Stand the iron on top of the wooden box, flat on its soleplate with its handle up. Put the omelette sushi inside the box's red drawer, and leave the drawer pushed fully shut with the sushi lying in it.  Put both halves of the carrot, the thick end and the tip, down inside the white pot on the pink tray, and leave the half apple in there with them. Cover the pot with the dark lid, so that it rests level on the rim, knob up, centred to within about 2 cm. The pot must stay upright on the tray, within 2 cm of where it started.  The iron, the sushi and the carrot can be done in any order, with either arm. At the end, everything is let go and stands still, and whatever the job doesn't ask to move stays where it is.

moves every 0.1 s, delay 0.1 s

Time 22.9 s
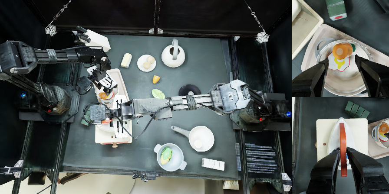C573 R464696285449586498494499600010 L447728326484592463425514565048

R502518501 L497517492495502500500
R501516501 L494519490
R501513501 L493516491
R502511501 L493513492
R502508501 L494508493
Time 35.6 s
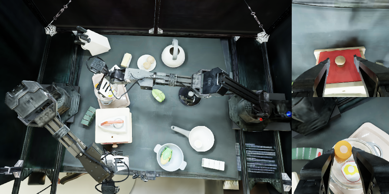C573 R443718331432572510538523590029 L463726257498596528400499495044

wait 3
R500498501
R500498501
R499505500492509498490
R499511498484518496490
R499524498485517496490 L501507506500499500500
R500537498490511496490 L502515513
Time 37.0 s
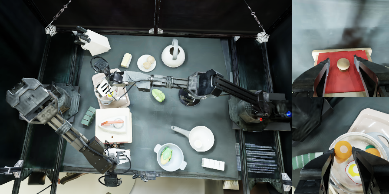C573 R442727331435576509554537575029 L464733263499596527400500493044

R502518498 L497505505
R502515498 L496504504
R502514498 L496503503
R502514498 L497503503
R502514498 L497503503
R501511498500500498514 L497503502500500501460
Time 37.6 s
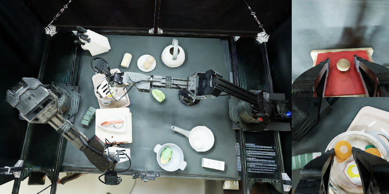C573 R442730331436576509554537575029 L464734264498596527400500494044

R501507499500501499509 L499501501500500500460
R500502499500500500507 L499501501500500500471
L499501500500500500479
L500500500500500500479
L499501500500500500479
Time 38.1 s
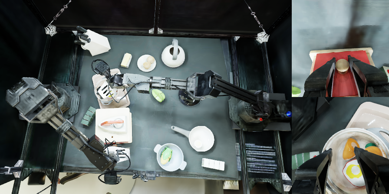C573 R442732330437577509555536575038 L464734264498596527400500494022

L501500487
L502500473
L504500456
L505500447
L506500446
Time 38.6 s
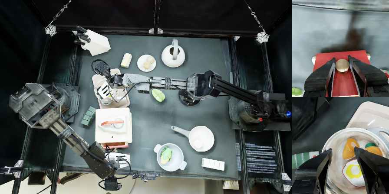C573 R443732330437577509555536575038 L464734256498596527400500493022

L506500448
L504500459
L504500469
L503500481
L502499489
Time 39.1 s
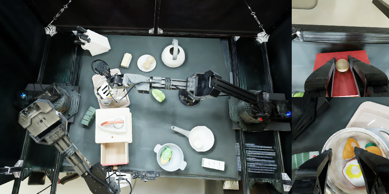C573 R443732330437577509555536575038 L465734240498596527400500493022

L501499493
L501500494
L501500494
L501500494
L501500495499500500520
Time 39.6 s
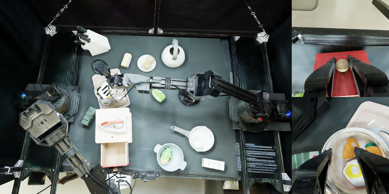C573 R443733330437577509555536575038 L465735239498596527400500493022

L501499497499500500520
L501499498500500500517
hold
hold
hold
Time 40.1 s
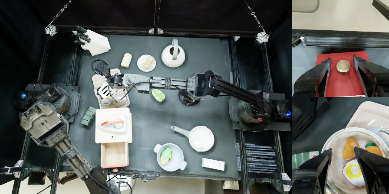C573 R443733330437577509555536575038 L466734238498596527400500494040

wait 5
R505488499 L500488496
R509477499 L501477491
R511461500 L501457490
R513455500 L501443490
R525465499501501500500 L502433502
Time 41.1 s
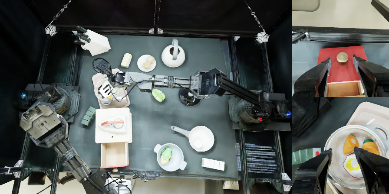C573 R446726329437577509555536575038 L466726235497596528400499493040

R536477499502502499500 L503427513
R552486499504503498525 L504433532498500498523
R563491499505504497525 L505441548498499498523
R570495497506504497515 L505456562499498499514
R571498496507503496500 L504468570
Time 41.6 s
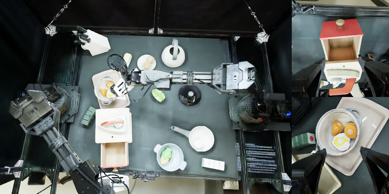C573 R466718330440579516560531574061 L466700244498596526400500495061

R572502496507503495500 L502480574
R572505498508504494500 L501486576
R573507499508504494500 L501494575500497499500
R573508499509504494500 L501498575500494499500
R573510499509504494500 L501504575500482496500
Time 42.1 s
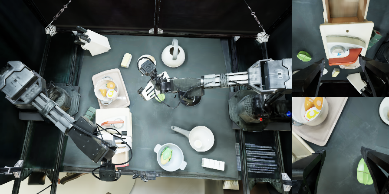C573 R497717328447580528568520571062 L468691275499597526400500493062

R573512499509504493500 L499508576499470493500
R574514500509504493500 L499511575498459491500
R574514501508504493500 L499514574497454490500
R574516501508503493500 L499517571496451491500
R574519502508503493500 L498519568496450491500
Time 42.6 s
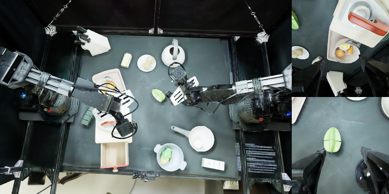C573 R528718327454579540574510567062 L470693307499598521418511444062

R566521502506502494500 L498521564496449492500
R559523503505502494500 L498522562496449493500
R543524504504501494500 L498523560495449494500
R530525503503500494500 L498526559495448495500
R517520503502500495500 L497529559495448495500
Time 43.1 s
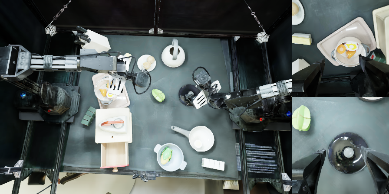C573 R551723327457578546577504564062 L470700334500599513485513402062

R510515502502500496500 L497531559495448496500
R506511501502500496500 L497533559494449497500
R505510501501500496500 L498535560494449498500
R505510501501499495500 L500537560495451497500
R505510501501500495500 L501540559496453498500
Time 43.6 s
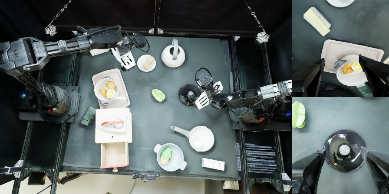C573 R554725327457578546576504564062 L469712359498600504561504421062

R504509501501500496500 L501539549497462499500
R503506501 L500537539497470499500
R502503501 L500530524498481499500
L501524514499487499500
L500515506500493500500
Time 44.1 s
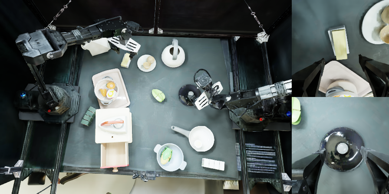C573 R555727327460579547576501565062 L470727375499600499591500459062

L499508504500497500500
L498504502
L498503502
L498503502
L498503502
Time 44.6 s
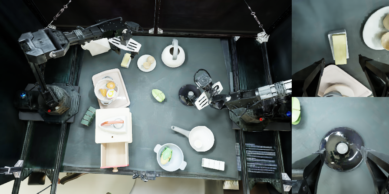C573 R555727327460579547576500565062 L470729376500600499593500462062

L498502502
L498501502
L498501500
hold
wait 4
R499511502500500500484 L499512498500495500500
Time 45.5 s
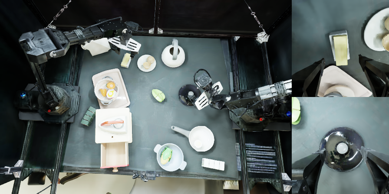C573 R555727327460579547576500565062 L470730377500600499593500463062

R497521504500501500484 L499524497500490500500
R498527505500501499490 L500530498500492500500
R499527506 L500530498500497500500
R499520504 L500522498
R500515504 L500515499
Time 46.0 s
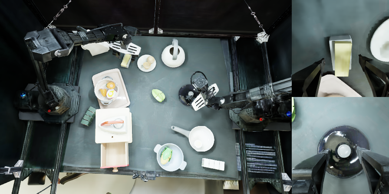C573 R553736328460579547577501564047 L470739376500600499596500471062

R501508503 L500508499
R502504503 L500503499
R503501503 L500502498
R503501502 L500501499
R503501502
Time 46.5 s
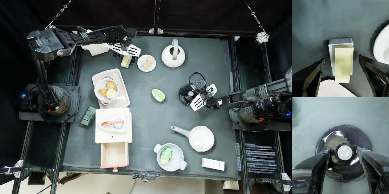C573 R552739328460579547576500565047 L470742376500600500596500471062

R502500502
R502500502500501500460 L500500499500500500460
R502500502500501500460 L500500499499500500460
R501500501500500500467 L500500500500500500460
R500499500500500501475 L500500500500500500463
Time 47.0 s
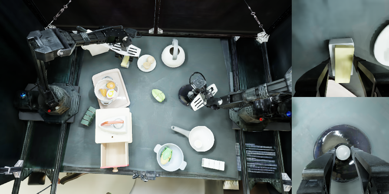C573 R553739329461579547576500565025 L470742376500600499596500471038

R500499500500500501475 L501499499500500500463
R500500500500500500475 L501499500500500500463
hold
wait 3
L500489501
L500478501
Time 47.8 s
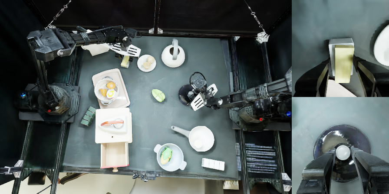C573 R553739329460579547576500565025 L469742376499600499596501471038

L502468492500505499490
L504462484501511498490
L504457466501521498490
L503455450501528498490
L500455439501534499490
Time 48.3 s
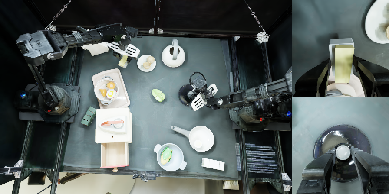C573 R553739329460579547576500565025 L469730369498600499590501457038

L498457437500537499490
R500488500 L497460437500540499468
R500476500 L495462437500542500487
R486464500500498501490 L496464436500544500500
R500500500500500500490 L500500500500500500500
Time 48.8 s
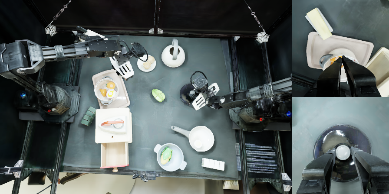C573 R554735329462579547575497566025 L468712342499600500550500413000

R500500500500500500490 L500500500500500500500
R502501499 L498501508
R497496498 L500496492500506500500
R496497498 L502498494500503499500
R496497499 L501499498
